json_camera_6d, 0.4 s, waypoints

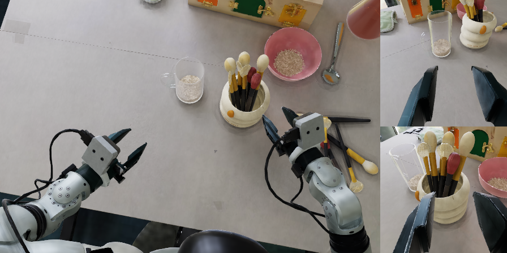R 172 -22 794, -43 -73 53, 90 -36 24, 39. L -109 26 770, 63 -58 51, 74 65 -17, 39. Camera 908, 0 -25 -97
{"right": {"position": [0.172, -0.022, 0.794], "rotation": [-0.012, -0.579, -0.815, 0.901, -0.360, 0.243], "gripper": 0.039}, "left": {"position": [-0.109, 0.026, 0.770], "rotation": [0.234, -0.490, -0.840, 0.739, 0.651, -0.174], "gripper": 0.039}}

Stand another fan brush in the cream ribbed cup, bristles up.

{"right": {"position": [0.282, 0.088, 0.826], "rotation": [0.028, -0.787, -0.616, 0.998, -0.017, 0.067], "gripper": 0.039}, "left": {"position": [-0.109, 0.026, 0.770], "rotation": [0.235, -0.490, -0.840, 0.739, 0.651, -0.173], "gripper": 0.039}}
